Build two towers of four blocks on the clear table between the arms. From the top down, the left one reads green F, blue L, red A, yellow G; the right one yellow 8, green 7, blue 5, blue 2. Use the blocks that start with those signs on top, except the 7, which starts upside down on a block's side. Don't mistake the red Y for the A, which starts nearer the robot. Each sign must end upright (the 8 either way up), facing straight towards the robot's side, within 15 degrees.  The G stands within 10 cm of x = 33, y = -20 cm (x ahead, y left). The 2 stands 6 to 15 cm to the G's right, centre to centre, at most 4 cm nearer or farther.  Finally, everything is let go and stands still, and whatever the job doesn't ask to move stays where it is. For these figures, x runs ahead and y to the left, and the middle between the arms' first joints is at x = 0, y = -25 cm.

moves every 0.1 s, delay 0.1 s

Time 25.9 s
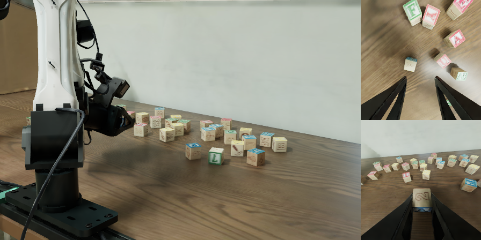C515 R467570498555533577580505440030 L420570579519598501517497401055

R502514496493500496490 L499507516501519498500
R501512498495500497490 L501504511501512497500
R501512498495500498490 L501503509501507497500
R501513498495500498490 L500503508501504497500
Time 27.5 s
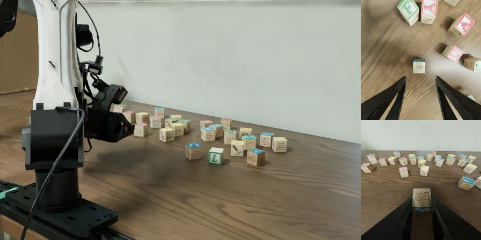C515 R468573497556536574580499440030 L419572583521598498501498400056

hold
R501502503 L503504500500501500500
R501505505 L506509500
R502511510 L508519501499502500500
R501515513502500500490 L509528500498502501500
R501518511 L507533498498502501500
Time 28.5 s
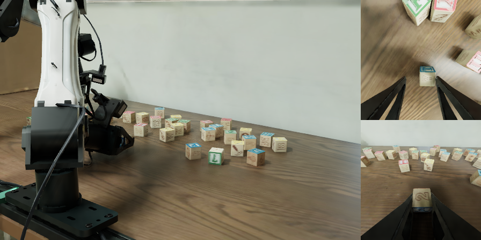C515 R467583501556535575580498440030 L422581587523597501500501400056

R503503501 L500516488496502502500
R503501500 L500513488496502502500
R503500501 L500512488496502502500
R503499500 L500511489496502502500
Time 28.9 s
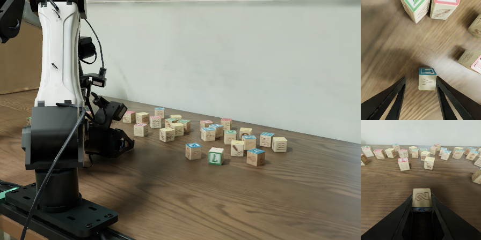C515 R467584501556535575580498440030 L422582587523597500500500400056

R503499500 L500511489497502502500
R503499500 L500509490497501502500
R503500500 L501506493
L501501498
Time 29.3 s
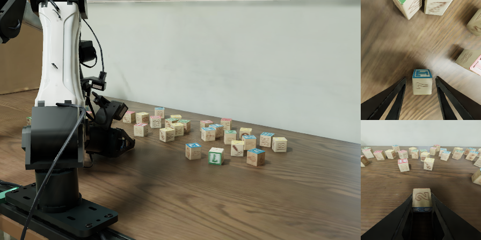C515 R468583501556535575580499440030 L422585584521598497499498400056

hold
hold
hold
R500500499499500500531 L499501500500500500464
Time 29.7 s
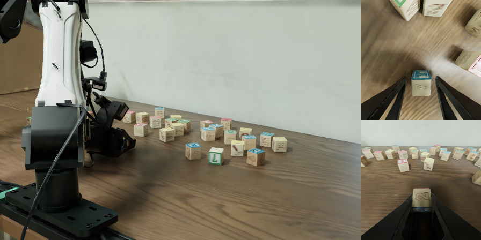C515 R468583501556535575580499440030 L422585584521598497499498400056

R500499499499500500531 L499500500500500500464
R501498499500501500518 L501499499499500499483
R501497499 L503499498499501498491
R498482499503501501500 L504481501500499494491
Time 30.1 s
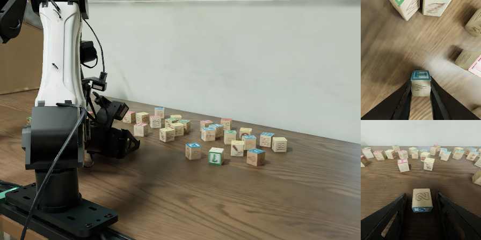C515 R468583501556535575580499440059 L422585584521598497499497400030

R495468500507501502500 L505464503502497490491
R484458498505495503500 L503450500502490488490
R474458495501489504500 L499437497503483488490
R477460496495479505500 L502434482504474491490
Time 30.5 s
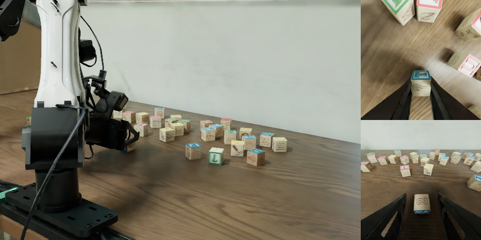C515 R466575500554536576582499443059 L423580581526596495503494400030

R485460501491472507500 L508440466504467495490
R519468505485471507500 L514456445502462498490
R546475508482471507500 L522469433502459500490
R565481513481471506500 L522479427500456501490
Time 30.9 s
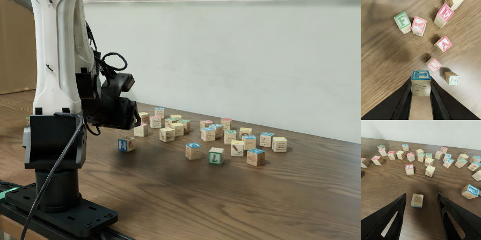C515 R476569496536558573591496458059 L428568564529596506531497405030

R569481517483469504500 L519483429500453501490
R572485518482468502500 L517492431500454502490
R573495516479468501500 L517500432500455503490
R574500515478468501500 L516507437501462503490
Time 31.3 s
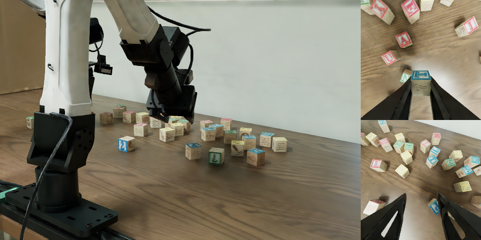C515 R506569497516581556597497477059 L437569534520598510561495421030

R577498515478469500500 L516510443502468502490
R574497516480472499500 L512506463504476500490
R572497517483475499500 L510503478504482499490
R553499515488481499500 L505499495505487499490
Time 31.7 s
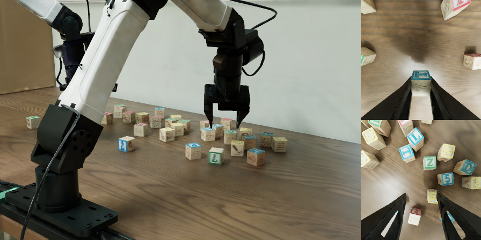C515 R532570499496595531600504501059 L442575515513599511575497434030

R538502512493486498500 L501497505505490499490
R518500506496491498500 L500497508505493499490
R508497505499494497500 L499497508504495499490
R502496502500497498500 L500497507504497500490
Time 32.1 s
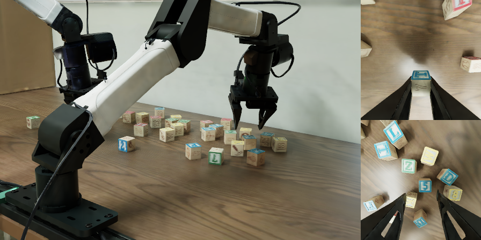C515 R542572502494597524599503511059 L442575515512598512579497439030

R500496501 L500496507504497500490
R498497500 L501496506504498499490
R498497500 L501496505503498499490
R498498500 L501497503
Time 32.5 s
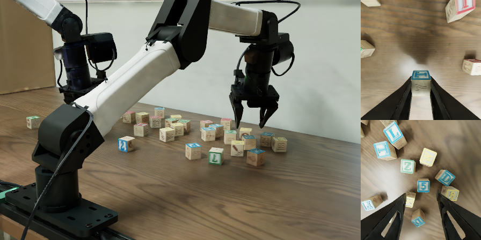C515 R542571502495597524599502512059 L442575516512598515581499441030

R499498501 L500497501
R499498501 L501497500
L501497500
R498501500 L501497500
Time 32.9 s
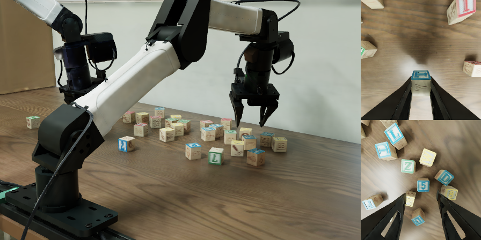C515 R542570502495597524599502513059 L442575517512598516581500441030

R498502500 L501497500
R498502500 L501497500
R498502500 L501497500
R498502499 L501497500
L501497500
R499502499 L501498500
R498501499 L501498500
R499501499
hold
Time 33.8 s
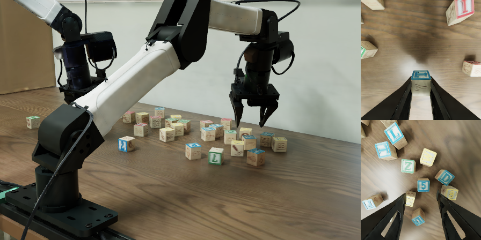C515 R542571502495597524599502513059 L442575517512598516581500441030

hold
hold
hold
R500500503502500501486 L503502500
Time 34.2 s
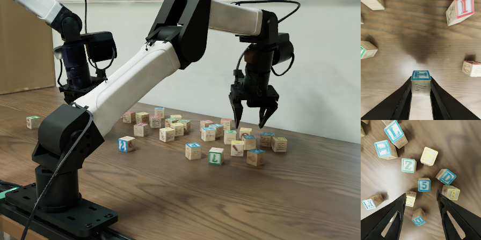C515 R542571501494597524599503513059 L442575517512598516581500441030

R500501506503500501486 L505505501
R501505508504500501493 L509512502
R502509510505500501500 L512520504
R502511509505500501500 L512526503
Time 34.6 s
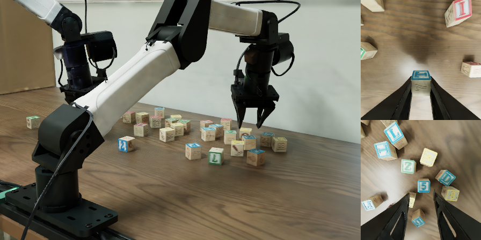C515 R542572503495597526599502513046 L444575517514598517581499441030

R500511507504500502500 L510528502
R499508505502500502500 L507523501
R500506504 L506519501
R500505504 L504515500
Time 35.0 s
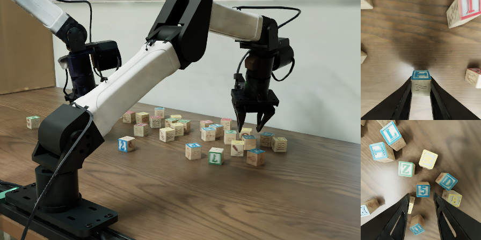C515 R542574503494596527599502513046 L446581518514598517581499441030

R500505504 L502515499
R500505504 L502513499
R500505504 L501513499
R500505504 L501513499
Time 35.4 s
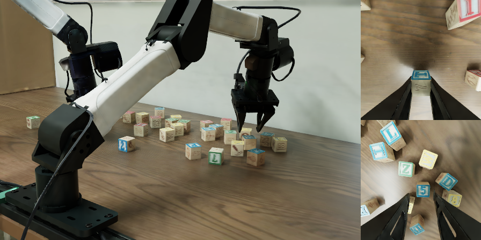C515 R542574503494596527599502513046 L446581518514598517581499441030

R500505504 L501512499
R500505503 L501509499
R500504502 L502503500
L502500501
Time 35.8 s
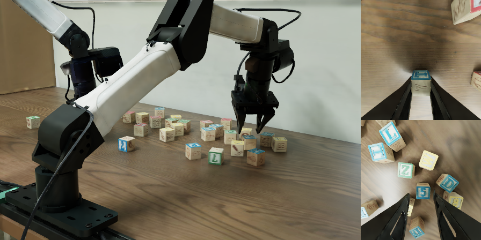C515 R542576504493596528599503513046 L446584518512598516581500441030

L502500501
hold
hold
hold
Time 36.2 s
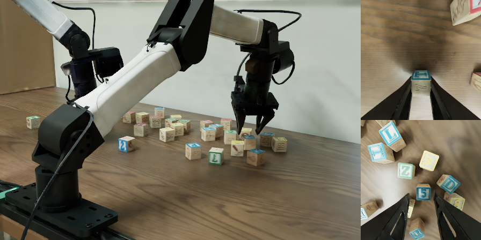C515 R542576504493596528599503513046 L446584518512598516581500441030

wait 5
R501499500501500500505 L500499500500500500532
R501498500501500500505 L500499500500500500532
R500499500 L500499501500500500518
R499500499 L499499501
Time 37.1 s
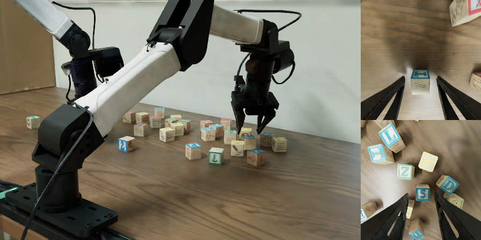C515 R542576505493596529599503513050 L446584518512598516581500441060

R499504499 L501486502503500497500
R499509499 L502474503505501495500
R497512497 L503463506505503494500
R497511497 L503454509505505494500
